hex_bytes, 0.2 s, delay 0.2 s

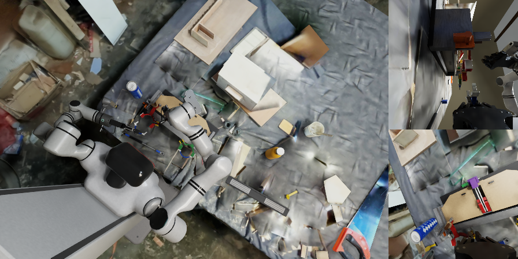R -124 1141 262, -27 94 19, 45 30 -84, 12. L -273 1228 206, 94 2 -34, 1 -100 -3, 9. Camera 1321, 0 98 17, 100 0 0

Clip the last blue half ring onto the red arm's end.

800800800800800800D1183B7CE809800800800FFF
